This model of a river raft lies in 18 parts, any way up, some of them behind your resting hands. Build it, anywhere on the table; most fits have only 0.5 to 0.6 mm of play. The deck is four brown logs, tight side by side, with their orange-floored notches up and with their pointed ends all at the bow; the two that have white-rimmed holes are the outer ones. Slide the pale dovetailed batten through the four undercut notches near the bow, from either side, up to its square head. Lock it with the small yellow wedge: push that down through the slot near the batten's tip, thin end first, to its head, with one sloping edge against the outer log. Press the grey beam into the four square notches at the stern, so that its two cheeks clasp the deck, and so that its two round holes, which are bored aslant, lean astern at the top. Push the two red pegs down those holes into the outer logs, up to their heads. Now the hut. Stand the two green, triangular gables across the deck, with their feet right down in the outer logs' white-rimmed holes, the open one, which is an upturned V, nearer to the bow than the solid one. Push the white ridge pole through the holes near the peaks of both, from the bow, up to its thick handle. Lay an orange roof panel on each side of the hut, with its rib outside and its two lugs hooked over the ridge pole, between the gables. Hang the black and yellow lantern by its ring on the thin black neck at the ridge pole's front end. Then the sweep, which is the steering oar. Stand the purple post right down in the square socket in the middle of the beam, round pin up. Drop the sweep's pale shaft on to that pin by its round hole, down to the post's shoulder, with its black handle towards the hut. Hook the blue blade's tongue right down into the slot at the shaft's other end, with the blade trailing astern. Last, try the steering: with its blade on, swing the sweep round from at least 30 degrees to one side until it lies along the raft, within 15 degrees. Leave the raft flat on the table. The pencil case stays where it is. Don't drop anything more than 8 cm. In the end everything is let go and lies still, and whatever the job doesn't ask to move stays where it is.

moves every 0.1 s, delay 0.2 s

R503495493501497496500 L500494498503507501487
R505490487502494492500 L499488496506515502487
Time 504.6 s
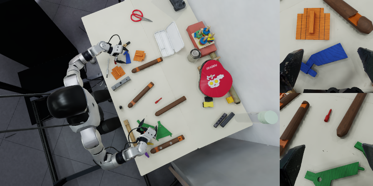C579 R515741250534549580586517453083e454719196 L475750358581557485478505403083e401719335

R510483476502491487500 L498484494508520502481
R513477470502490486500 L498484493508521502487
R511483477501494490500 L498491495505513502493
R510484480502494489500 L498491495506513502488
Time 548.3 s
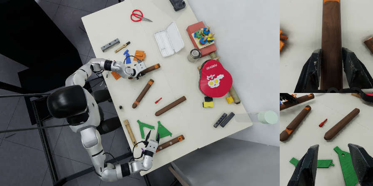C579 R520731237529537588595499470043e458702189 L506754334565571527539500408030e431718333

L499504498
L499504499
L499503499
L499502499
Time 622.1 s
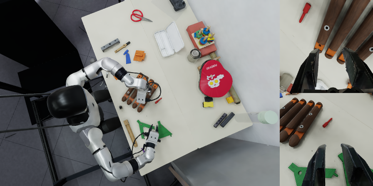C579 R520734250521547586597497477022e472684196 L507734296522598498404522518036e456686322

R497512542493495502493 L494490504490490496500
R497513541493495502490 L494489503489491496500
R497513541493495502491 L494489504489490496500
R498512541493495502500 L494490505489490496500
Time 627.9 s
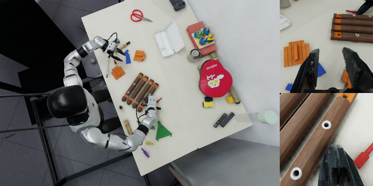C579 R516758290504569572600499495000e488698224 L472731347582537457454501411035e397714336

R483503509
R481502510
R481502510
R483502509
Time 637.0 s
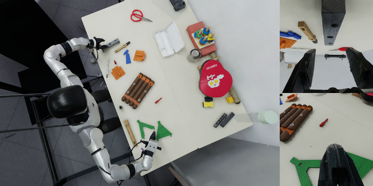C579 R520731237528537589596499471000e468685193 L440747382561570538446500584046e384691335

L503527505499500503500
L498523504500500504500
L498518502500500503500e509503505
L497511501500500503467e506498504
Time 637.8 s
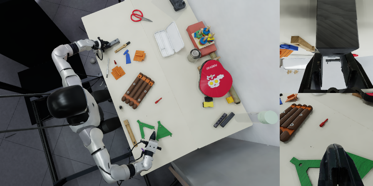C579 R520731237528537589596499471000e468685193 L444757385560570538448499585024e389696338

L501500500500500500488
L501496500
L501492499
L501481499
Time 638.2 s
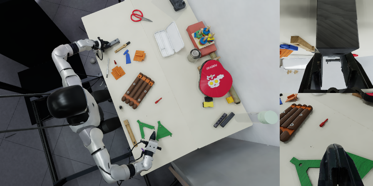C579 R520731237528537589596499471000e468685193 L444757385560570538447499585024e389694338

L504471500
L508474502501501497490
L512481502501501495490
L509490502500500496490
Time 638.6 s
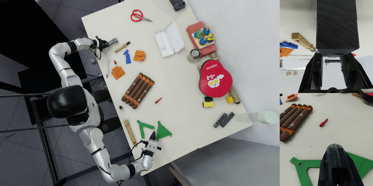C579 R520731237528537589596499471000e468685193 L441751384558572538447498585024e389690338

L504495501
L503497501
L503497501
L502498501
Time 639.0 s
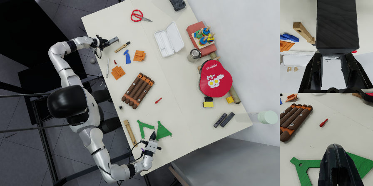C579 R520731237528537589596499471000e468685193 L443750384560571537447500585024e389689338

hold
hold
L506492503
L512486505501500499490
L521489510
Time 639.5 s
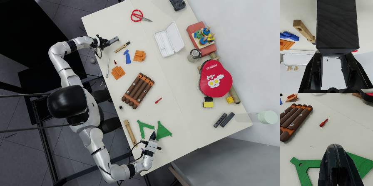C579 R520731237528537589596499471000e468685193 L444749385560570537447500585024e390689339

L523497512501499499490
L515507511
L502519507499497506490
L496517504500499507490
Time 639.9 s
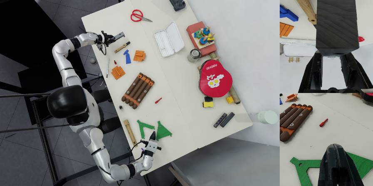C579 R520731237528537589596499471000e468685193 L456742388566565538448502585024e395689341

L495517503500500505490
L497515503501500504490
L501514502
L500512502
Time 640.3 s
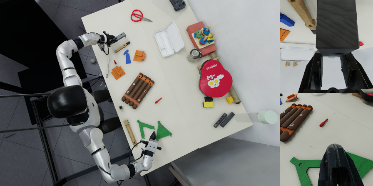C579 R520731237528537589596499471000e468685193 L456747390563567539447501585024e397694342

L499511503
L500511503
L501511502
L500508501
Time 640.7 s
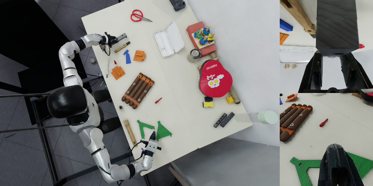C579 R520731237528537589596499471000e468685193 L458750391562568539447500585024e398697342

L498505500
L498503500
L499502499
Le501495501
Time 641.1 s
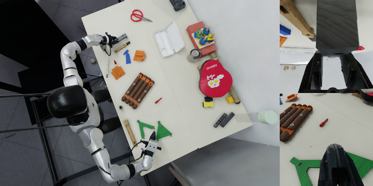C579 R520731237528537589596499471000e468685193 L458752391562568539447500585024e399698342

Le501495501
hold
hold
hold
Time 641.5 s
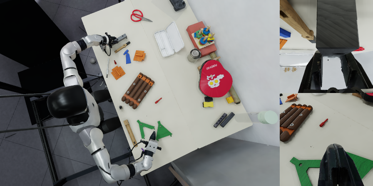C579 R520731237528537589596499471000e468685193 L457752391561569539447498585024e400698342

L501504501500499499490
L500509501
L500511501
L498511502
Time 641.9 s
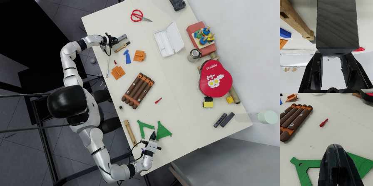C579 R520731237528537589596499471000e468685193 L458753390562568539447500585024e400699342

L499507501501500500514
L499504501501500500514
L499501500501500500510
L498502500
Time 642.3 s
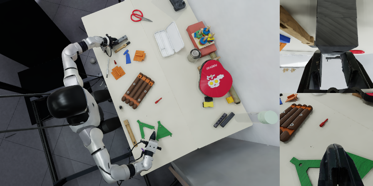C579 R520731237528537589596499471000e468685193 L458755391562567540446500584035e400701342

L499502499
hold
hold
L498497498
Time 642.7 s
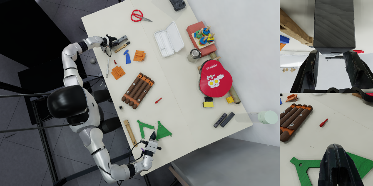C579 R520731237528537589596499471000e468685193 L457756391562567540446500584036e400700342

L496492497
L494484495e494477500
L496477494e494471500
L495476492
L494479490498500498500
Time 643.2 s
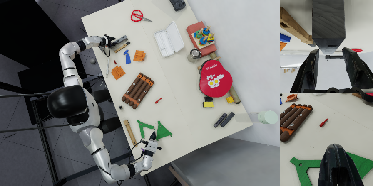C579 R520731237528537589596499471000e468685193 L454751391561568541446497584036e398695342

L501481495499500496500
L507487498499500495500
L507495500499500496500
L502498501
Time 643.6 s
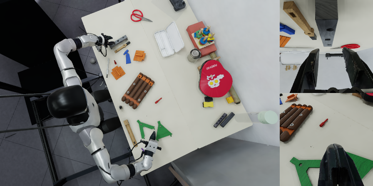C579 R520731237528537589596499471000e468685193 L452747388561568540447498585036e397686341

hold
L498500501
L499500502
L499499501
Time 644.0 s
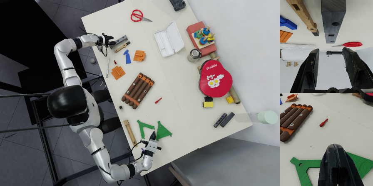C579 R520731237528537589596499471000e468685193 L453746388562568539447499585036e397686341

hold
hold
L503498499
L502499499
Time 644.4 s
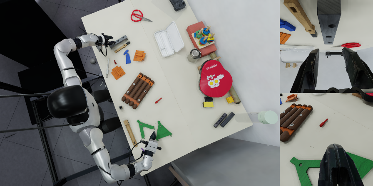C579 R520731237528537589596499471000e468685193 L452746388562568540446499584036e397686341

hold
hold
hold
L501501501499499502512
L503501501497498504512
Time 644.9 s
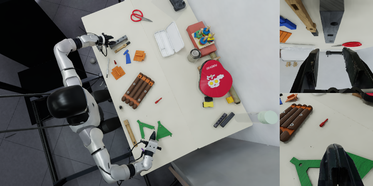C579 R520731237528537589596499471000e468685193 L453746388562567540447499585036e397686341

L501503501498499504507
L494508501499499505500
L493507501500500503500
L496504501
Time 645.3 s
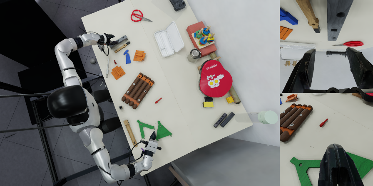C579 R520731237528537589596499471000e468685193 L455745388561569539446501584047e398687341

L497504501
L497504500
L497503500
hold
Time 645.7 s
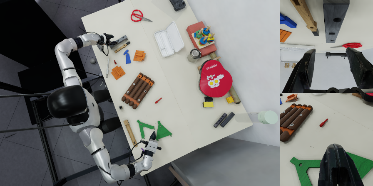C579 R520731237528537589596499471000e468685193 L454746388560570539446500584047e398687341

hold
hold
L504509504500500500495
L509519507500500500495
L507527507
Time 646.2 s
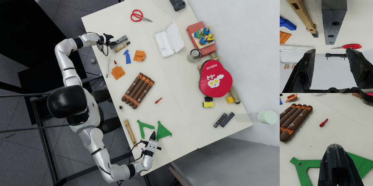C579 R520731237528537589596499471000e468685193 L455747388561569539446500584046e398690342

L500528507500499505500
L498521505500499504500
L500516503
L499509501500500502468
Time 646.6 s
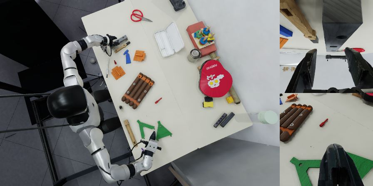C579 R520731237528537589596499471000e468685193 L458754391561569539446501584043e401698342

L500505500500501501468
L500501499500501501480
L500501499500500500488
L501501498499500500488
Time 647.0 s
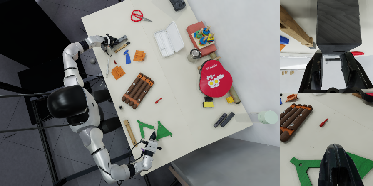C579 R520731237528537589596499471000e468685193 L458756391560570539446499584024e402700342

L501501499499500500488
L500497499
L500493498
L501482498
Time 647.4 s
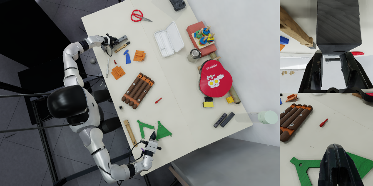C579 R520731237528537589596499471000e468685193 L458756391559570539446499584024e402699343

L503472499
L505476500
L505487499
L504495499
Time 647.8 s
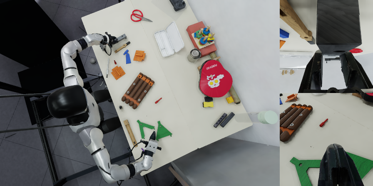C579 R520731237528537589596499471000e468685193 L457750391558571539446498584024e401696343

L503495500
L503496500
L503495501
L502496501
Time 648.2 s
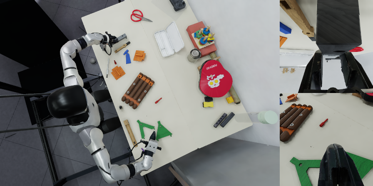C579 R520731237528537589596499471000e468685193 L457750391559571538446499584024e401695343

L502497500
L502498500
hold
hold
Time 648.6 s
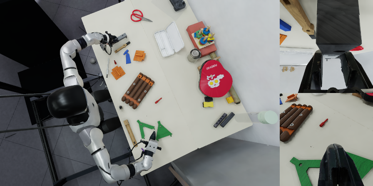C579 R520731237528537589596499471000e468685193 L458749391559571539446500584024e401694343

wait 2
R499503512502496500500 L504492495500505500490
R498506523504492499500 L507484489500510500490
R497508535505490499500 L511481482500514500490
R497507539504490498500 L514484477500515501490
R497506540503491498500 L516487475500515501490
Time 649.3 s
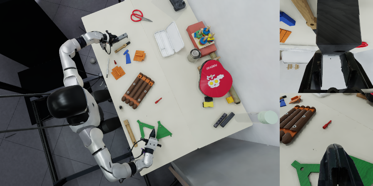C579 R519734244521533592597501477000e471688194 L460744388563570534454499589024e401692343

R497508540503492499500 L518489472500515501490
R497509540503493499500 L519490470500514501490
R497509541503493499500 L520490468500514501490
R499505528502495498500 L513494478500510501490
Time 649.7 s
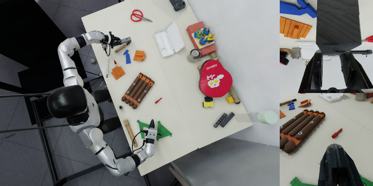C579 R517737258512528595599501487000e475694199 L467740379568570521470500595024e401688343

R499505529502495498500 L513496478501510501490
R499505533502495498500 L516497475501511501490
R497506542503493499500 L521496467501513501490
R499504529501495499500 L513500476500509502490
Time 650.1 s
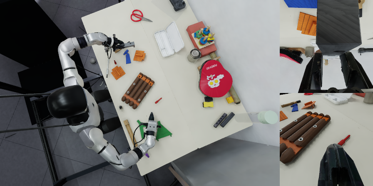C579 R516739270507525597600501493000e479699204 L473737371571569512483500598024e402688343

R500504529502495499500 L511504477500509503490
R500504533503494498500e505518524 L514504474500510502490
R497506543504491498500 L520503467500512502490e513506503
R500502528503494498500 L512504477501508502490e510501502
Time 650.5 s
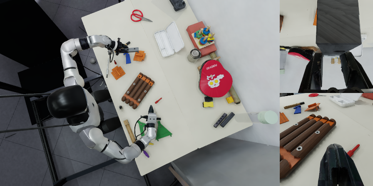C579 R514742281500523597600501500000e481704211 L480735361572569503495500600024e405690344

R500503523502494498500 L512508476500509503490
R500502525503493498500 L514510470499510503490
R497502533505490498500 L521505465500513502490
R502499520504494498500 L520507465501513502490
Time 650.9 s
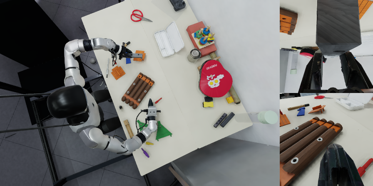C579 R513745291492519598600501508000e482710221 L487735352572569495507500600024e409692344

R506496507502499498500 L520509466501514502490
R506494499 L521509465501514502490e525502499
R500494504 L521510466501515502490e527500498
R498494506 L520515465501515502490
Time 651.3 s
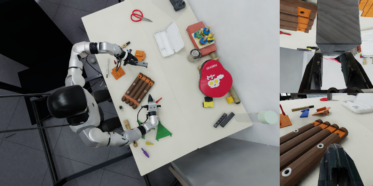C579 R514746294489518598599499512000e481714230 L495736339570570483524500597024e418696344

R499495506 L517518466499515503490
R498496504 L517515473501515501490
R500498502 L515513478501514500490
L512515480501513501490
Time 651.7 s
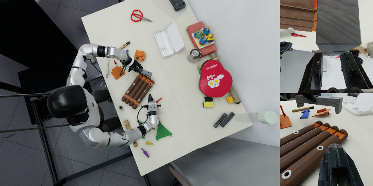C579 R513745296488517598599499513000e482714230 L502739328565570471540500591024e427696343

L509513483501510501490
L506512489501508501490
L504511492501506500490
L504510494501505500490
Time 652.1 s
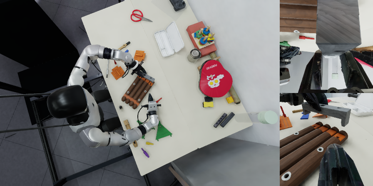C579 R513745296488517598599499513000e482714230 L505744323561571463551501586024e432696341

L504508493501505499490
L504506494501505499490
L504506494501505499490
L504506494501505500490
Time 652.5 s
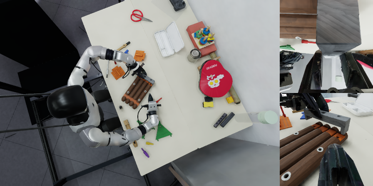C579 R513745296488517598599499513000e482714230 L506747322559571461555501584024e435696341

L504504495501503500490e508495497
L503501496e506494498
L501500496
L501500497
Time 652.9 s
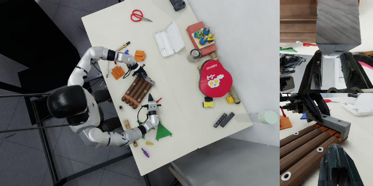C579 R513745296488517598599499513000e482714230 L507749321558571460557500582024e436696340

L502498497
L502497497
L502498497
L501499497
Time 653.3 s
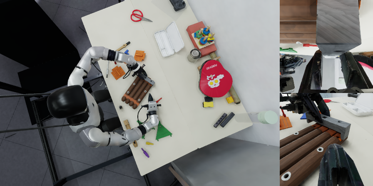C579 R513745296488517598599499513000e482714230 L507749321558571460557500582024e437695340

hold
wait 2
L501501500505500496490
L501502501510500492490
L501503500514501489490
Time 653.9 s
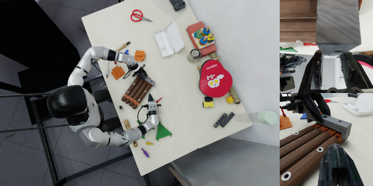C579 R513745296488517598599499513000e482714230 L507749321559571461557498582024e437695340

L500505501516501488490
L499506501517501489490
L499505501516500489490
L497509501511500493490
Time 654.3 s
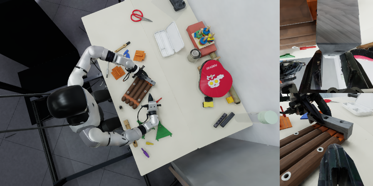C579 R513745296488517598599499513000e482714230 L508749321568568473555476580024e436693340

L496512502505500497490
L498512501
L500510501e508498496
L499509502e508496496
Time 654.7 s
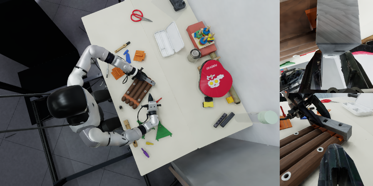C579 R513745296488517598599499513000e482714230 L508751320572566478554467578024e437691340

L498507502
L496506500
L497503499
L496502498
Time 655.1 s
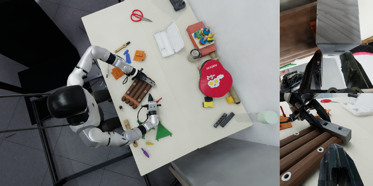C579 R513745296488517598599499513000e482714230 L508753320572565478554466577024e439690339

L496502497e506491496
L496502497e507490495
L494505497
L494506499494500505490
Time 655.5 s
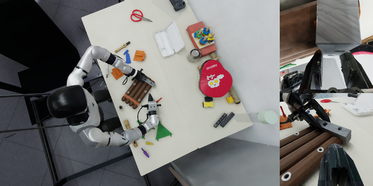C579 R513745296488517598599499513000e482714230 L508752319573565479554465577024e440689338

L496507501489500510490
L497507501485501513490
L498507502485500513490
L498507502484500513490
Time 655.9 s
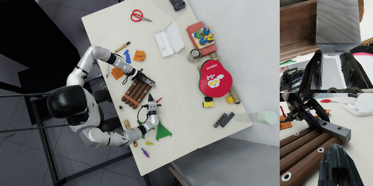C579 R513745296488517598599499513000e482714230 L507753319569567472555476580024e441688338

L497507502484500513490
L498507502489500509490
L498507502495500505490
L497506501
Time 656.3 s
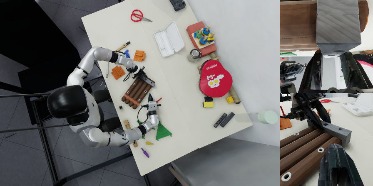C579 R513745296488517598599499513000e482714230 L507754319560569460557497582024e442690337

L497504501
L497504501
L497504501
L497504501
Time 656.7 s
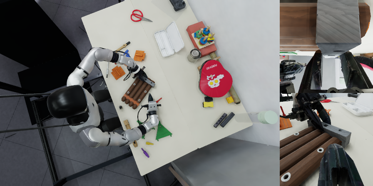C579 R513745296488517598599499513000e482714230 L507754319560569459557499582024e443691337

L498503501
L498503501
L498503501
L498503501
L498503501
L498503501
L498503501
L498503501
L498502501
L499502501
L499502500
L499502500
L499502500
L499502500
